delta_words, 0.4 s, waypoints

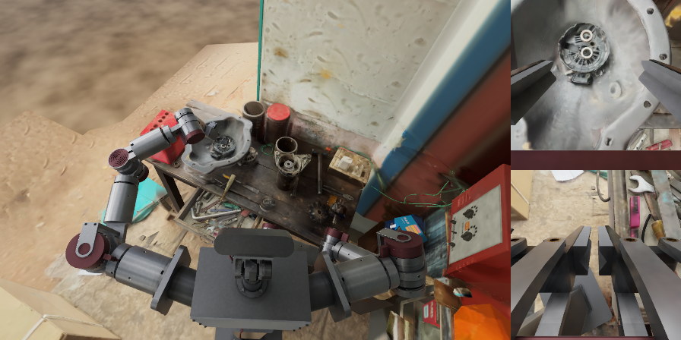R -121 1228 379, -52 81 27, 46 0 89, 7. L -150 956 809, 22 87 43, 89 0 -46, 82. Camera 1208, 2 83 56, 100 -2 0

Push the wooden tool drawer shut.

R right 14 down 6 away 21 cw 4 tipright 1 close 1 L right 0 open 1
